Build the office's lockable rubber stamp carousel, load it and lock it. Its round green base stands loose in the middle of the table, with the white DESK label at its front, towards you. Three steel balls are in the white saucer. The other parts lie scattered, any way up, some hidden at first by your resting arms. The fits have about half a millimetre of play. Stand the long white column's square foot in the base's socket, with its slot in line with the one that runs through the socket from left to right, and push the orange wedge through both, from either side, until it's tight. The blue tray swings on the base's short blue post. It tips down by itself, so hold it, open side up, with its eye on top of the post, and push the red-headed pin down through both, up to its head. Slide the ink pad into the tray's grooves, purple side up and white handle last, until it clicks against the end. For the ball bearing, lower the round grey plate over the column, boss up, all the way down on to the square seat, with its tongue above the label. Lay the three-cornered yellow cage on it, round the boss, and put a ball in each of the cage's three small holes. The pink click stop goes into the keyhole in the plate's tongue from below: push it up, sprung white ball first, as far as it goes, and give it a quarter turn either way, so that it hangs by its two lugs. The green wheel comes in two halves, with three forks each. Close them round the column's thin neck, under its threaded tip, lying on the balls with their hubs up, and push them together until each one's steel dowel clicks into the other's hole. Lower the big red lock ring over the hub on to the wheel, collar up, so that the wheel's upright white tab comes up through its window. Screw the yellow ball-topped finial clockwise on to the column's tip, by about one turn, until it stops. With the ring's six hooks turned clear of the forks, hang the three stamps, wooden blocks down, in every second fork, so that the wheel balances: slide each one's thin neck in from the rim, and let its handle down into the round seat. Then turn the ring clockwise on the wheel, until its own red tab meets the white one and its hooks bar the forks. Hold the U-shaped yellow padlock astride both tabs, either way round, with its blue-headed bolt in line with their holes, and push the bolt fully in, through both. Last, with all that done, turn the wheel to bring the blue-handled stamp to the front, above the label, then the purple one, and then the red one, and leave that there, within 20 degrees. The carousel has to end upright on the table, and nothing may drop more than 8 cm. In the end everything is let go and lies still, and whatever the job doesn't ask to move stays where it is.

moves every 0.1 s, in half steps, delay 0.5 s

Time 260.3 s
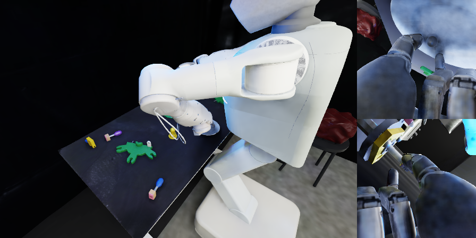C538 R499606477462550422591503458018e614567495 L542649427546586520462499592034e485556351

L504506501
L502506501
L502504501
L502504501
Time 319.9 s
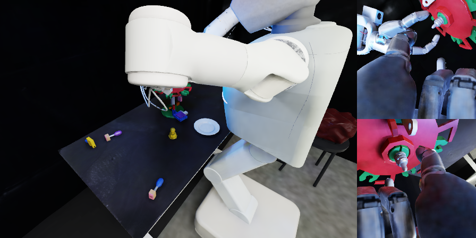C538 R492599469484597480579500438060e589508482 L483588439542562566410517540053e489523322

L517604440484494515500e498546496
L523592442488496513500e499544494
L527580446491498513500e502540494
L528564451495498511500e503536492
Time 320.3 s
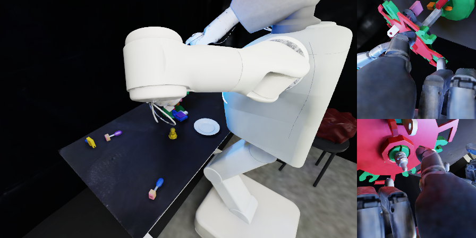C538 R492599469484597480579500438060e589508482 L482610430531575558407511534053e488531322

L527550460497498508500e503528492
L521534471e504520495
L513518482499500502500e504510495
L505506494e501504498
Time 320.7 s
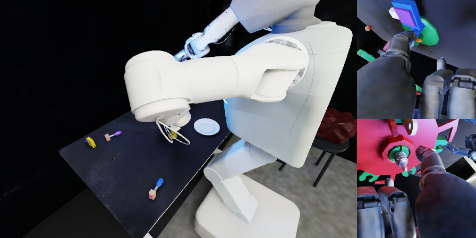C538 R492599469484597480579500438060e589508482 L486631418519584550405504530053e487540322

hold
hold
hold
hold
